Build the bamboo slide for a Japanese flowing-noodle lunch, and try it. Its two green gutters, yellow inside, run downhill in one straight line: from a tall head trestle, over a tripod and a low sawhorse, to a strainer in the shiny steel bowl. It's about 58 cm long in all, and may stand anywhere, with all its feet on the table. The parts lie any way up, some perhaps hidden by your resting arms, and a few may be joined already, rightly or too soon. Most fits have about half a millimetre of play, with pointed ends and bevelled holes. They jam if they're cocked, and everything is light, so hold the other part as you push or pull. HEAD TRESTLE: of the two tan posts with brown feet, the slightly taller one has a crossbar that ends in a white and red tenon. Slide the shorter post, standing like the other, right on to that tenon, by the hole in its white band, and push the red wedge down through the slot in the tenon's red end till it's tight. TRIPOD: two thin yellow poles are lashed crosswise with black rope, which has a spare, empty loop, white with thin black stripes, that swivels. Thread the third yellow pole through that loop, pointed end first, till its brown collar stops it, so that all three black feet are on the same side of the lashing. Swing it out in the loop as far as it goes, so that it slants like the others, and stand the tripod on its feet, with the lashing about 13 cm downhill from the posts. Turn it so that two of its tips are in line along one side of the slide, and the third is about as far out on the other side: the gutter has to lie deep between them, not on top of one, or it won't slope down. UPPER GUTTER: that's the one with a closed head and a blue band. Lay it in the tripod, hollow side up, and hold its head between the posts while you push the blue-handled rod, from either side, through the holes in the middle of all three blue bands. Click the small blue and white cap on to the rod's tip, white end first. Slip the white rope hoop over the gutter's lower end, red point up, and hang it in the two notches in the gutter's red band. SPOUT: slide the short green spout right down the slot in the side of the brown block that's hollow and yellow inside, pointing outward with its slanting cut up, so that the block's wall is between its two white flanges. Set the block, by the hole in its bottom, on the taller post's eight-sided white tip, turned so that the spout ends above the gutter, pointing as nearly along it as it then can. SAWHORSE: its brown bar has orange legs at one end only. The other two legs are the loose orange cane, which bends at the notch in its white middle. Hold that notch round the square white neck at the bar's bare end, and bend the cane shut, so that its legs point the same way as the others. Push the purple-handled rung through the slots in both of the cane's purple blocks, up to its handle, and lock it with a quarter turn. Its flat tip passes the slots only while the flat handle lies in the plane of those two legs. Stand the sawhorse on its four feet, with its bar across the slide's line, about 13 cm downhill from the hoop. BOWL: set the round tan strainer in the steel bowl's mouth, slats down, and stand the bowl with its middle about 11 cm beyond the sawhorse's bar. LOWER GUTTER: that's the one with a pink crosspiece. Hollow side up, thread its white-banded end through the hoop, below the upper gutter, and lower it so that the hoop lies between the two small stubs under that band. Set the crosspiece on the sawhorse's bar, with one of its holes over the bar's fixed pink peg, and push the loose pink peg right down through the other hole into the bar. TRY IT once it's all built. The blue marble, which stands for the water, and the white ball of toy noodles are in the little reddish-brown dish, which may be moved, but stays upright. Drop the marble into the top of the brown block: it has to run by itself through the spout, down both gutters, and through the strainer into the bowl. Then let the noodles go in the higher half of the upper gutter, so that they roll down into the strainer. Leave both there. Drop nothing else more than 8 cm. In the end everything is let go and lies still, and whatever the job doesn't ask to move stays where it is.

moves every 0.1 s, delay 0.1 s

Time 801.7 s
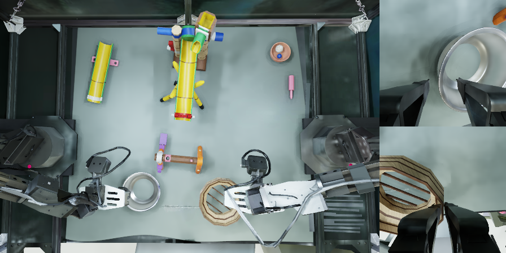C585 R542688207498597475400500509003 L451705214535594499406535498033

R498498499 L498504505
R498498500 L498503505
R498498499 L498503505
R498498500 L498502505
R499498499 L498502505
L498503505
R498498500 L498502505
R498498500 L498502505
R498498500 L498502505
R498498500 L498502505
R498498500 L498502505
R498498500 L497503505
R498498500 L498502505
R498498500 L497503506
R498498499 L497503506501498501500
R498498500 L497503507
R499498500 L497503507
R498498499 L497503507
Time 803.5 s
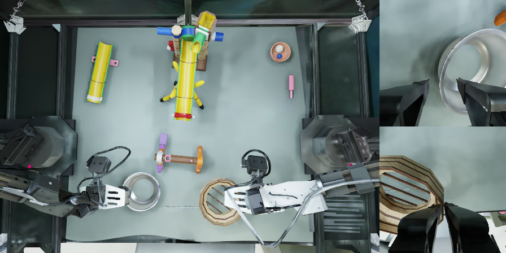C585 R542688207498597475400500509003 L451705214535594499406535498033

R498498499 L497503506
L497503505
R499498500 L498502504
R498498500 L498502504
L498501503
R499498499 L499501503
L499500502
L499500502
L499500502
L500500502
L500500502
L500500502
hold
L499501502
L500500502
hold
L499501502
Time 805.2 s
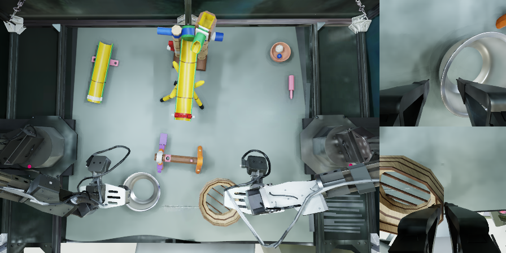C585 R542688207497597474400500509003 L451706215534594500406534497033

hold
L500500502501500500467
L500500502501500500467
L499500502501500500481
hold
hold
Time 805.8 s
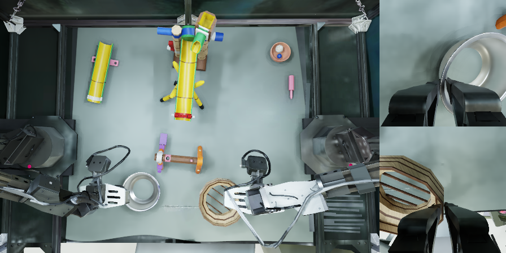C585 R542688207497597474400500509003 L451706215535594500406535497005

hold
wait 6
L505500497
L511500494
L517500491
L519500490
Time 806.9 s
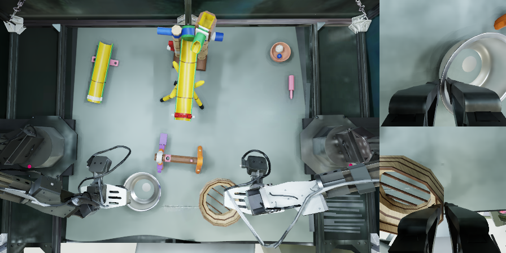C585 R542688207497597474400500509003 L453706214534594501406534497005

L521499491
L521499493
L523499494
L523499495
L524499497
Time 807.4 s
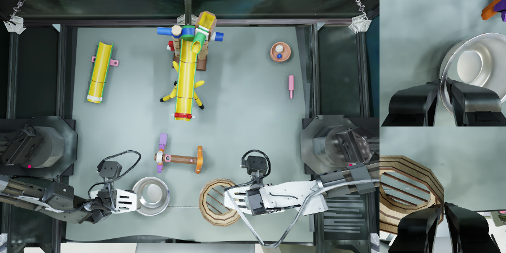C585 R542688207497597474400500509003 L460706211534594501406534498005

L523499498
L524498499
L523498500
L524498501
L524498503
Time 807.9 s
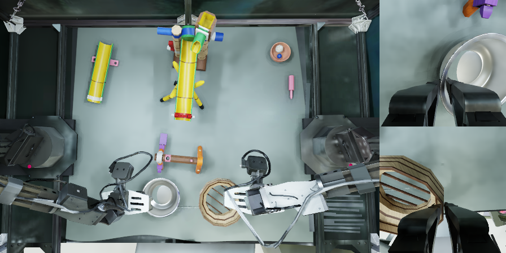C585 R542688207497597474400500509003 L468706211534594501406534498005

L523498504
L520498504
L518498503
L513497502
L512497502
